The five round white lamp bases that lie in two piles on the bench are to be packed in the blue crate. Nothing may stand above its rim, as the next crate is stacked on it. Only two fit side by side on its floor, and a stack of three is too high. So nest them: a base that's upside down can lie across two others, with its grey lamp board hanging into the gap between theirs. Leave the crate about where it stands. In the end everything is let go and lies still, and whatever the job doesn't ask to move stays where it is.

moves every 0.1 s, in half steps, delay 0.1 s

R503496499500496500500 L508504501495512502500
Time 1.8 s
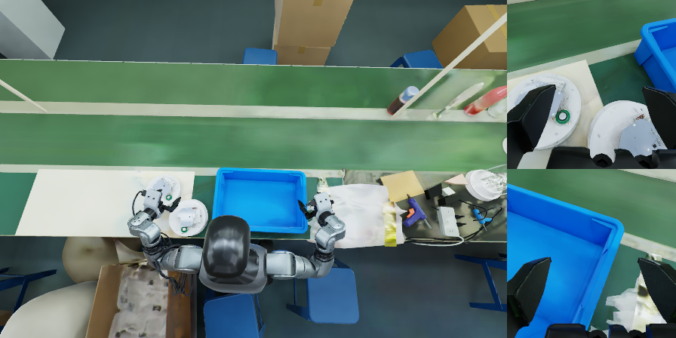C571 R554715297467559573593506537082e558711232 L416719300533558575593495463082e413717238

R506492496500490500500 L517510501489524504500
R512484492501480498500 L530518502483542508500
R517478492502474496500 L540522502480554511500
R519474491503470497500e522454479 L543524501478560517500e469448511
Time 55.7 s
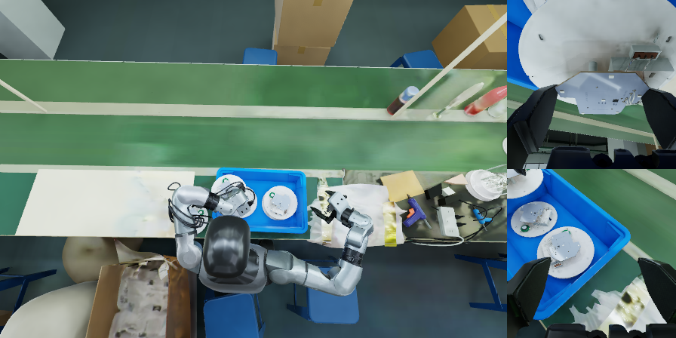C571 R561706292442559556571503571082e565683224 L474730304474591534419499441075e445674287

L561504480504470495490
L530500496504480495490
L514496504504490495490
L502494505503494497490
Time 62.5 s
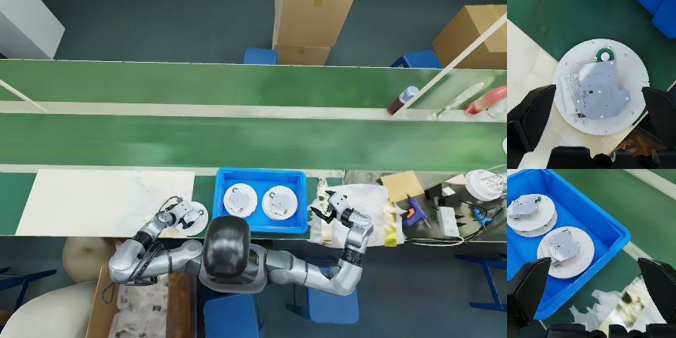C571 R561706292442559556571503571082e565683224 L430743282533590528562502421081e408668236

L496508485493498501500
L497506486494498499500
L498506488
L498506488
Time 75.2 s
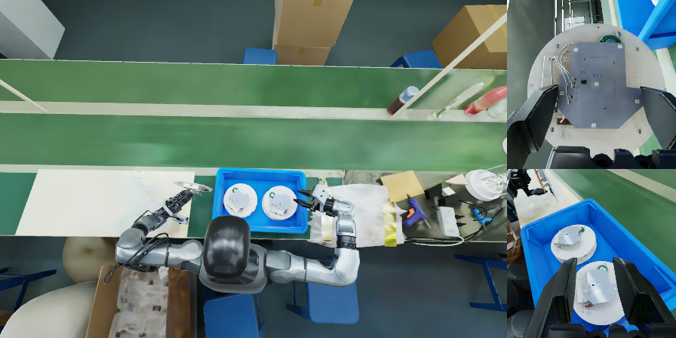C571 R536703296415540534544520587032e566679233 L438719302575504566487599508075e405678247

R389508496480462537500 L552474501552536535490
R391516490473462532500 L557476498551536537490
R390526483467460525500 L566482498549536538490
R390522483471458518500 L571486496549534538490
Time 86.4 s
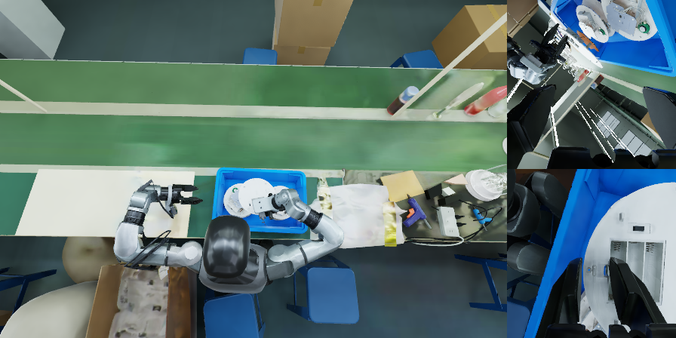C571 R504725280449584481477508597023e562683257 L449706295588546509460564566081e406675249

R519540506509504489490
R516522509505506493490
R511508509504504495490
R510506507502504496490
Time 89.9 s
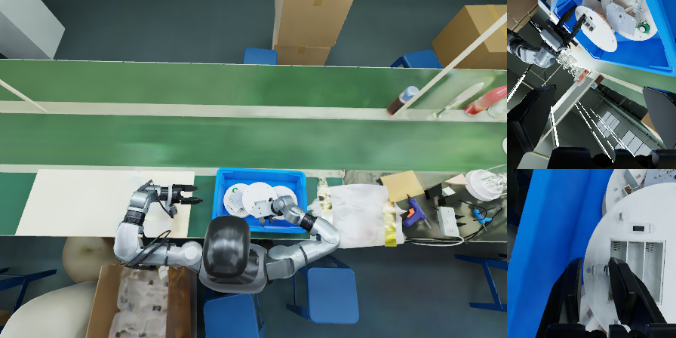C571 R507743281454588486478504597023e562691256 L449706295588546509460564566081e406675249

R508522501
R507514503
R506508502
R506506502
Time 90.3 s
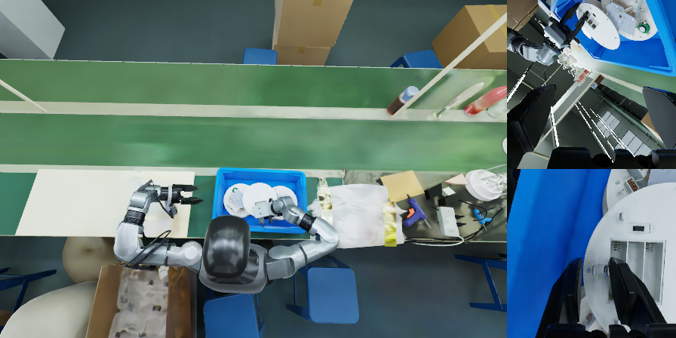C571 R507745281455588486478504598023e561692256 L449706295588546509460564566081e406675249

R506506501501502498514
R506506501501502498510
R506506501501502498506
R506506501
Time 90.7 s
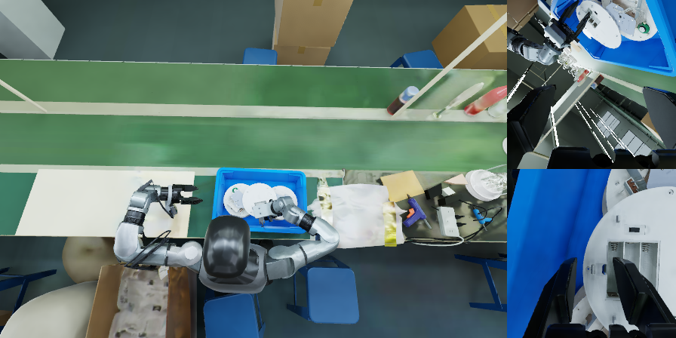C571 R507745281454588486478504598032e562692256 L449706295588546509460564566081e406675249

R506506501
R506506501
R506478501
R506452501
R504422500
R503410497
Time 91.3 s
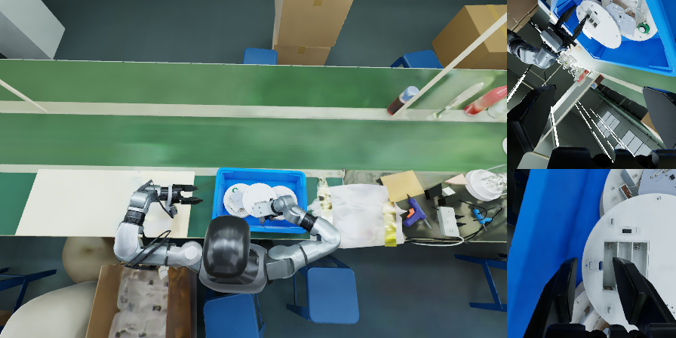C571 R507740281455588487478503598032e562689256 L449706295588546509460564566081e406675249

R503416497498502499540
R503428497496504498540
R504460500496504498535
R506486501498504499516
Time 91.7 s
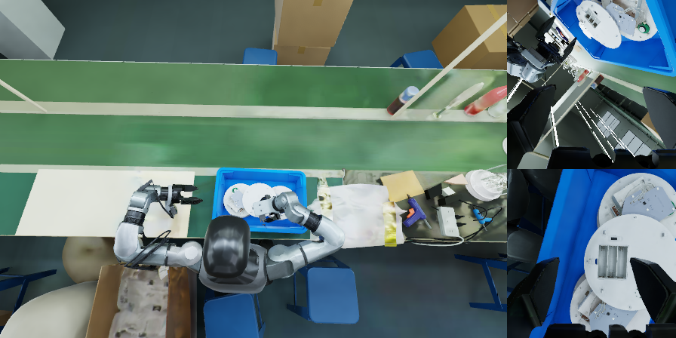C571 R507726281455588487477503597066e562683257 L449706295588546509460564566081e406675249

R506500501499504497505
R507502503
R506502502
R505502504
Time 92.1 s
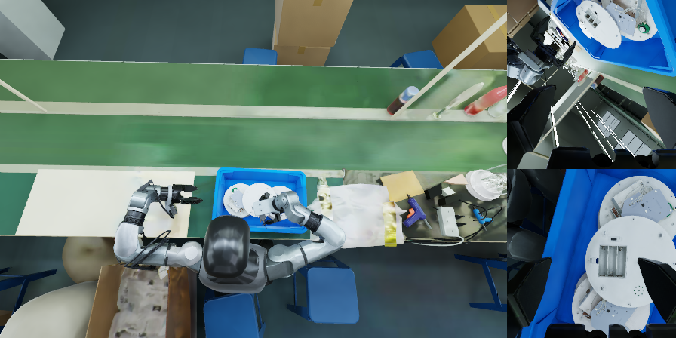C571 R507724281455588487477503597081e562682257 L449706295588546509460564566081e406675249

R505502504
R505502504
R506504502
R506504502
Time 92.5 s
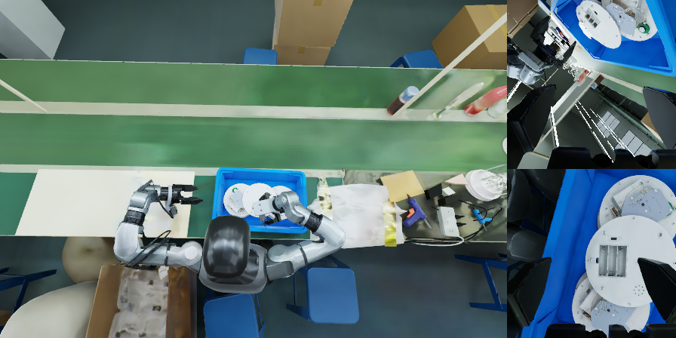C571 R507724281455588487478504597081e562682257 L449706295588546509460564566081e406675249

R505502504
R505502504
R505502504
R504502502
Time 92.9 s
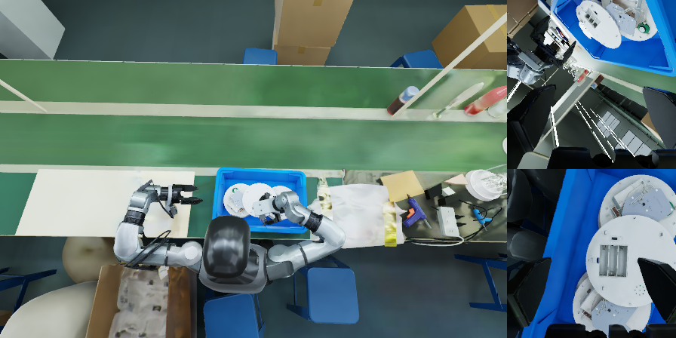C571 R507724281455588486478504597081e562682257 L449706295588546509460564566081e406675249

R504502502
R503502503
R505502504
R505502504
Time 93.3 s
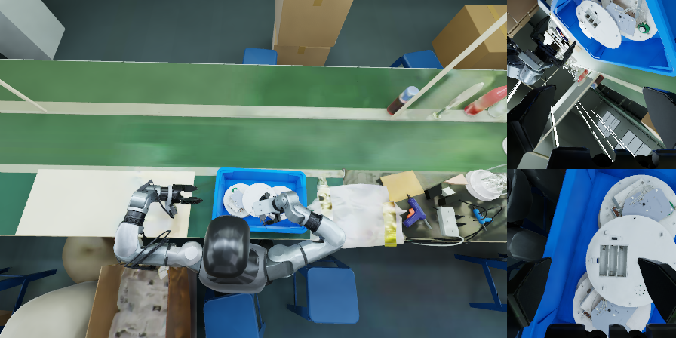C571 R507724281455588486478504597081e562682257 L449706295588546509460564566081e406675249

R503502503
R503502503
R503502503
R505502504
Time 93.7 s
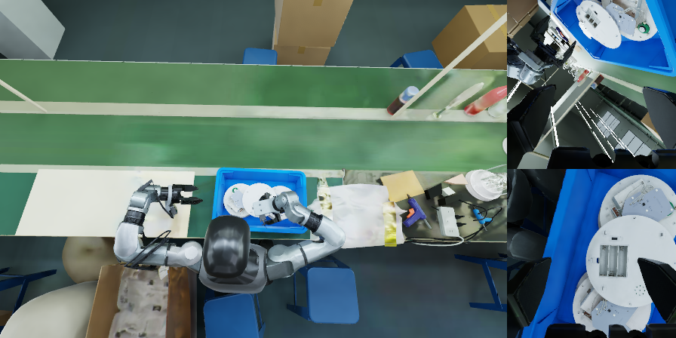C571 R507724281455588486478504597081e562682257 L449706295588546509460564566081e406675249

R503502503
R504502502
R504502502
R504502502
R503502503
R503502503
R503502503
R503502503
R504502502
R504502502
R503502503
R503500503
R503500503
done
